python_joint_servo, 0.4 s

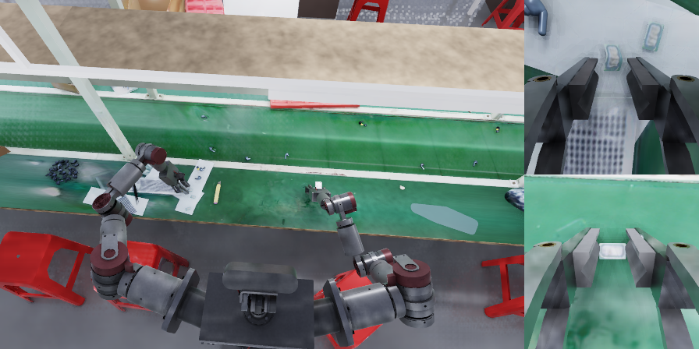R joints 132 -87 -96 -74 -1 76 20, 575 -222 19, 64 5 -77, 5 -100 -2, 23. L joints 23 53 -29 -50 -86 78 63, 519 400 22, 3 -29 -96, -100 -8 0, 26. Camera -141 -7 1375, 49 3 -87, 7 -100 1
right.servo_j([2.303, -1.521, -1.680, -1.299, -0.022, 1.332, 0.343])
right.gripper.move(0.023)
left.servo_j([0.410, 0.930, -0.505, -0.868, -1.502, 1.370, 1.101])
left.gripper.move(0.026)

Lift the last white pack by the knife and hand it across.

right.servo_j([2.232, -1.518, -1.709, -1.377, -0.052, 1.273, 0.374])
right.gripper.move(0.017)
